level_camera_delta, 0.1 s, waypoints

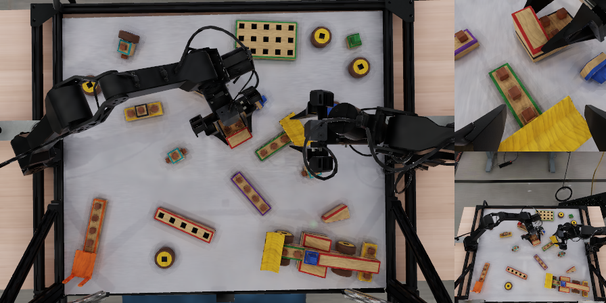R 159 774 48, -68 73 2, 0 -3 100, 61. L 24 826 46, 41 56 -72, 88 -2 48, 63. Camera 858, 0 100 0, 100 0 0

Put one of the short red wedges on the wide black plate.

R500500500501500500501 L497508503487500494459
